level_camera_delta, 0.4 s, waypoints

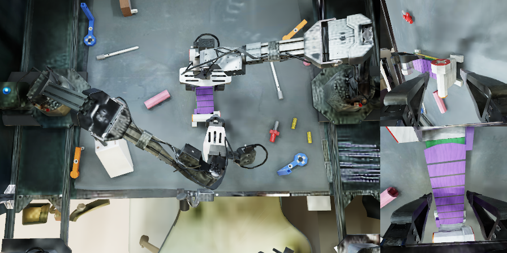R 38 989 311, 1 100 0, 100 -1 -3, 62. L 70 955 180, 15 69 71, 0 72 -70, 56. Camera 1039, -1 98 18, 100 1 0

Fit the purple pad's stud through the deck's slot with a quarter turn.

R500500500500500500501 L502494497499501499501
